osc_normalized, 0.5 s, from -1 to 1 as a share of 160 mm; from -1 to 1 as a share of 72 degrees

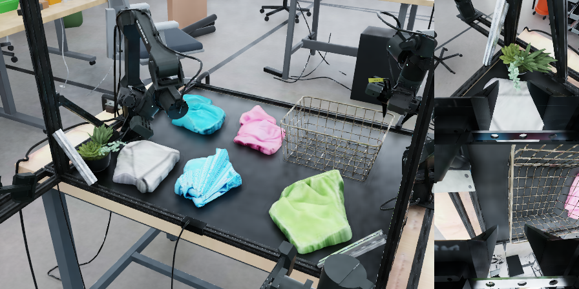R 125 -353 166, 21 16 -96, 2 98 17, 46. L -243 290 118, -41 52 -75, 77 64 2, 50. Camera -1107 -469 747, 76 41 -51, 48 -88 0

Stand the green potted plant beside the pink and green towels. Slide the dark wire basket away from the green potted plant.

[0.004, 0.012, -0.025, -0.009, 0.009, 0.008, -0.01, -0.005, 0.004, -0.010, 0.003, -0.001, -0.004, -0.26]
